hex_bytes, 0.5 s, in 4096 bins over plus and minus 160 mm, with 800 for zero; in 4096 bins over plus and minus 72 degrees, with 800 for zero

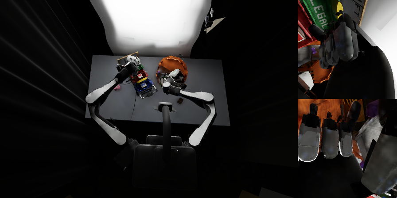R 271 1120 514, 38 92 -8, -20 0 -98, 32, tips 31 104 75, 33 45 81, 25 75 10, 40 75 -2, 55 74 -17. L -99 1022 550, 41 88 -24, -1 27 96, 35, tips 34 -104 70, 35 -44 72, 16 -73 11, 30 -72 -4, 44 -72 -18. Camera 1192, 1 95 31, 100 -2 0

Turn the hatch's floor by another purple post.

7E480C84C7F680F80DFFF80C7897E78008697DE800800800800800800800800800800800800800800800937800800800800800800800800800800800800800800800
